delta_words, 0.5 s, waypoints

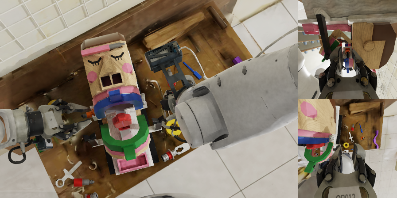R 62 847 243, -16 88 44, 92 -3 40, 32. L -150 938 208, 88 42 23, -25 -2 97, 27. Camera 1114, 0 97 26, 100 0 0

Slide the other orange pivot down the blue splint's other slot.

R right 20 down 36 away 13 tipnear 3 cw 10 tipleft 1 open 1 L left 29 up 14 near 7 tipaway 0 open 1
